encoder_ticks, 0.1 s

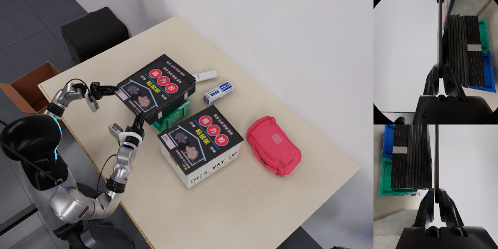R joints -35 2 12 -16 -75 -13 40, 345 59 188, 74 68 -2, 2 0 100, 7. L joints -20 40 29 2 30 -46 -32, 329 217 188, 85 -52 -2, -2 1 -100, 7. Camera 90 -581 1151, 32 45 -84, 82 -58 0
1648,2071,2184,1866,1198,1901,2505,7,1824,2506,2382,2073,2389,1519,1686,7

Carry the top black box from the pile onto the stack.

1629,2125,2239,1940,1130,1927,2444,0,1815,2557,2411,2232,2403,1402,1749,0
